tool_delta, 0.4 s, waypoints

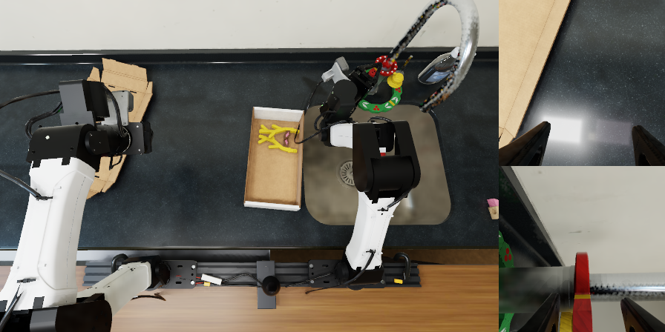R 348 667 459, 73 0 68, 0 -100 1, 43. L -272 588 235, 0 91 42, 100 0 0, 61. Camera 780, -1 96 26, 100 1 0

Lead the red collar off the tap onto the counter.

R500502500500501499457 L500500500500500500499
